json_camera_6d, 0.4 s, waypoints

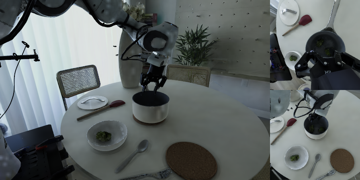R 76 6 843, -24 84 48, 94 7 34, 63. Camera 487, -1 -92 -39
{"arm": {"position": [0.076, 0.006, 0.843], "rotation": [-0.251, -0.532, 0.809, 0.938, 0.074, 0.339], "gripper": 0.063}}

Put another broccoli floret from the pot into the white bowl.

{"arm": {"position": [0.054, 0.114, 0.897], "rotation": [-0.098, -0.450, 0.888, 0.966, 0.170, 0.192], "gripper": 0.064}}
